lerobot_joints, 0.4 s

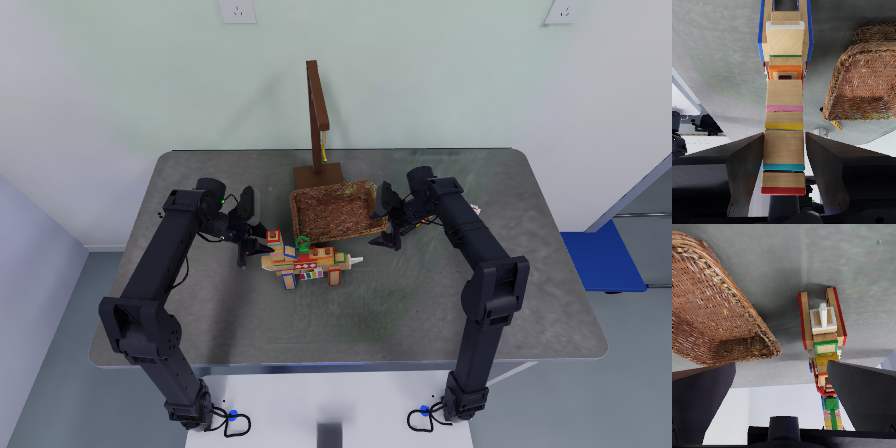R joints 10 115 103 -63 -38 -67, 411 -125 168, 7 69 -72, -99 13 3, 78. L joints -7 100 95 -72 46 75, 349 136 214, 4 -72 -69, 100 7 -1, 31. Camera -92 -8 955, 56 -2 -83, -3 -100 1
{"right_j1.pos": 9.6, "right_j2.pos": 115.5, "right_j3.pos": 103.2, "right_j4.pos": -63.5, "right_j5.pos": -37.5, "right_j6.pos": -66.9, "right_grip.pos": 89, "left_j1.pos": -6.9, "left_j2.pos": 100.4, "left_j3.pos": 95.3, "left_j4.pos": -72.2, "left_j5.pos": 46.0, "left_j6.pos": 75.2, "left_grip.pos": 35}

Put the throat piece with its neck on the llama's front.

{"right_j1.pos": 9.6, "right_j2.pos": 115.5, "right_j3.pos": 103.2, "right_j4.pos": -63.5, "right_j5.pos": -37.5, "right_j6.pos": -66.9, "right_grip.pos": 89, "left_j1.pos": -6.9, "left_j2.pos": 101.0, "left_j3.pos": 95.2, "left_j4.pos": -72.5, "left_j5.pos": 46.1, "left_j6.pos": 75.5, "left_grip.pos": 1}
